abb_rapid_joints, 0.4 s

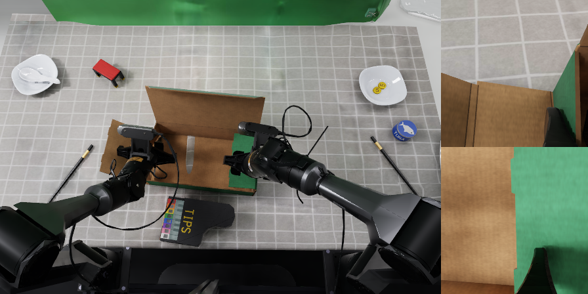R joints 49 93 -58 -7 44 61, 231 -52 72, 21 13 -97, -11 -98 -16, 51. L joints -32 87 -22 -45 -24 27, 308 193 43, 74 -9 -67, -13 -99 0, 20. Camera 2 2 856, 34 2 -94, 2 -100 -2
T_ROB_R: MoveAbsJ [49.0,93.2,-57.6,-6.7,44.3,61.1], vmax, fine, tool0;
T_ROB_R: g_MoveTo 50.7;
T_ROB_L: MoveAbsJ [-32.0,86.8,-21.6,-45.2,-24.2,26.9], vmax, fine, tool0;
T_ROB_L: g_MoveTo 19.9;

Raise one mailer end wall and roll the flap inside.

T_ROB_R: MoveAbsJ [52.3,99.0,-62.8,-12.1,52.4,66.4], vmax, fine, tool0;
T_ROB_R: g_MoveTo 51.6;
T_ROB_L: MoveAbsJ [-29.4,83.0,-22.8,-45.6,-19.6,29.2], vmax, fine, tool0;
T_ROB_L: g_MoveTo 43.7;
